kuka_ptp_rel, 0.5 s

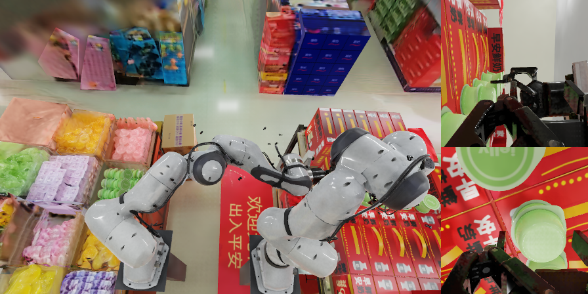R joints -35 20 -24 -131 13 148 39, 264 -728 250, -1 0 -100, 94 -34 -1, 78. L joints -35 77 -52 -65 -134 154 -80, 331 -590 330, 14 -99 0, 0 0 100, 59. Camera -142 -35 1321, 51 1 -86, 4 -100 1

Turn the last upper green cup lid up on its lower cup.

R: PTP_REL {A1 -0.69, A2 0.94, A3 0.72, A4 0.17, A5 0.97, A6 0.77, A7 -0.92}
R: GRIP(39.8)
L: GRIP(58.5)
